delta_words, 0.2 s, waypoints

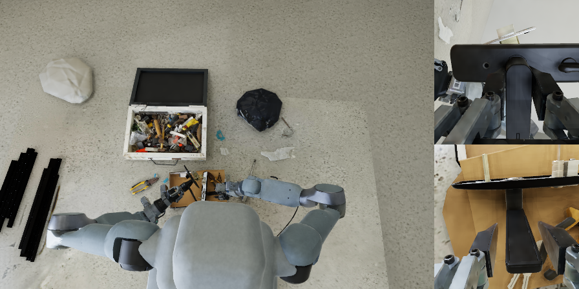R 5 1439 185, -59 81 0, 7 5 100, 42. L -115 1236 207, 79 -3 62, -24 -93 27, 22. Camera 1502, 1 95 31, 100 -1 0

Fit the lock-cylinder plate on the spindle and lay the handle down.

R left 7 down 6 near 1 tipaway 0 open 1 L close 22
